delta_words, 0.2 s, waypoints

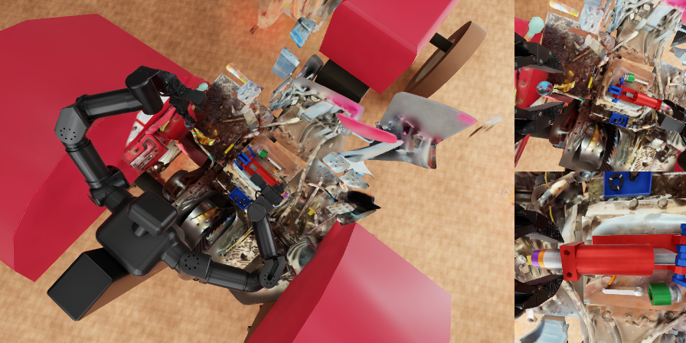R 113 1396 114, 22 96 16, 65 -27 71, 56. L -256 1097 411, 21 97 -13, -42 -3 -91, 52. Camera 1586, 0 99 15, 100 0 0

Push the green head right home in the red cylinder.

R left 10 up 30 tipaway 0 open 1 L near 1 tipaway 0 open 1
